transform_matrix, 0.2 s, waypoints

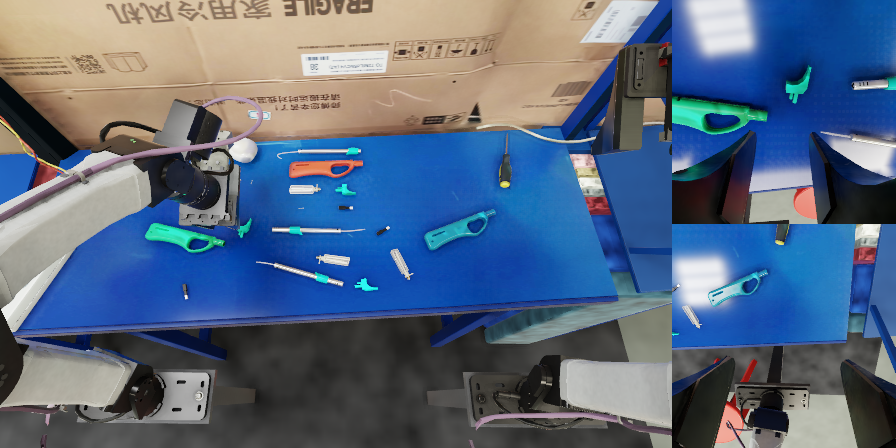R 274 -350 320, 48 0 -88, 0 -100 0, 87. L 284 208 72, 29 -8 -95, -5 -100 6, 43. Camera 0 -5 702, 41 2 -91, 1 -100 -1
right matrix: 0.877 0.000 0.481 0.274 -0.002 -1.000 0.003 -0.350 0.481 -0.004 -0.877 0.320; gripper: 0.087
left matrix: 0.954 -0.051 0.294 0.284 -0.030 -0.997 -0.076 0.208 0.297 0.064 -0.953 0.072; gripper: 0.043

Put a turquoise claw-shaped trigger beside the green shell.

left matrix: 0.931 -0.149 0.334 0.318 -0.123 -0.988 -0.098 0.182 0.344 0.050 -0.938 0.074; gripper: 0.048
